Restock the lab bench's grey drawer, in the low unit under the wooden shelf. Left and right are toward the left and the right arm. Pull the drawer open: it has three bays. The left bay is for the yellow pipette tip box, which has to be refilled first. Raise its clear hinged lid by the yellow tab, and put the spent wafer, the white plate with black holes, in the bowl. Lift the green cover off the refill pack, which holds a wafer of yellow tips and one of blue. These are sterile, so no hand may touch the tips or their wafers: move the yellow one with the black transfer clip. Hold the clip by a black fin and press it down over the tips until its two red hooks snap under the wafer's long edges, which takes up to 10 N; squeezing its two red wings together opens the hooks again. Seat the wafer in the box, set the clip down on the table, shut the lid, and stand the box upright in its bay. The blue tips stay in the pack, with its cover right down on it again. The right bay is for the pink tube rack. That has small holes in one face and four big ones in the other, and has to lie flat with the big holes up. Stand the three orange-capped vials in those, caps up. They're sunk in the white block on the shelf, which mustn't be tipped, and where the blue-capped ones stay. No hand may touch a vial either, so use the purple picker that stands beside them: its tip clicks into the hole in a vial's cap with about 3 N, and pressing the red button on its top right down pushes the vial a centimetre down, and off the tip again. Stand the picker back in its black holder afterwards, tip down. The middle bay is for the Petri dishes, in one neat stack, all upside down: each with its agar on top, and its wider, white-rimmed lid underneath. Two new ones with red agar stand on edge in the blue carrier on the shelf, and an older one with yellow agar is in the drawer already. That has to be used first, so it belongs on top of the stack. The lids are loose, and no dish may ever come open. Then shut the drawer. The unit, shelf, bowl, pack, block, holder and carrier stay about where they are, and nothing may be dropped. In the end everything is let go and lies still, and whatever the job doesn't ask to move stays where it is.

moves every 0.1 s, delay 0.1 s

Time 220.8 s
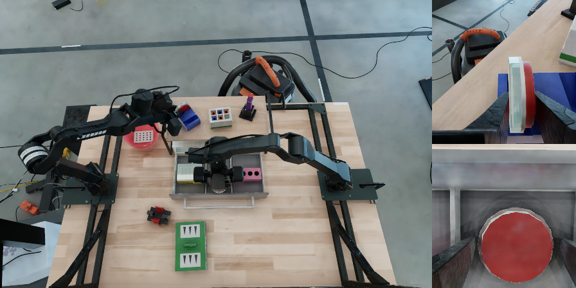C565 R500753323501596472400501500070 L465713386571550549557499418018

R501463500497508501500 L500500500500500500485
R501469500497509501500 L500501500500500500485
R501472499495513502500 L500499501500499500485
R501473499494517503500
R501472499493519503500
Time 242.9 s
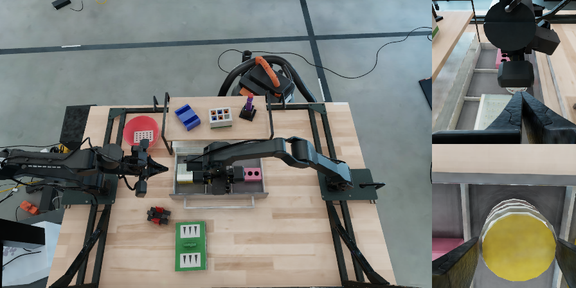C565 R500747323501600493400501499066 L456708323591541506507499400000

hold
hold
hold
R500488500500501501500
R501476500
R503475504497507504468
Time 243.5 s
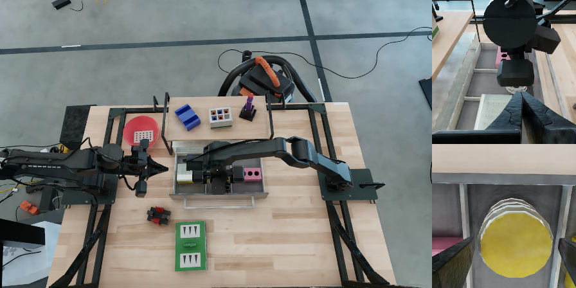C565 R500744323500600493400500499070 L456708323591541506507499400000

R505482507495513507468
R505489509494517509479
R505492509494517509500
R505493509494516509500
R505493509494516509500
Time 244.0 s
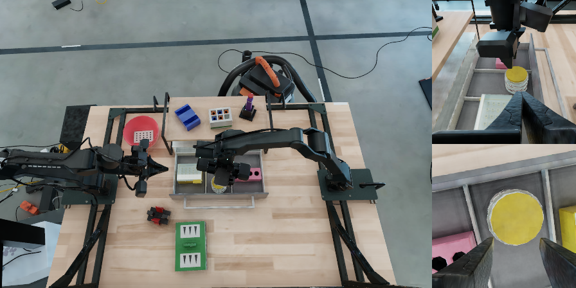C565 R502737327486598487403489523039 L456708323591541506507499400000

R505493509493517509500
R506494508493517509500
R506493510494516509500
R506491510494516509500
R507491512494517509500
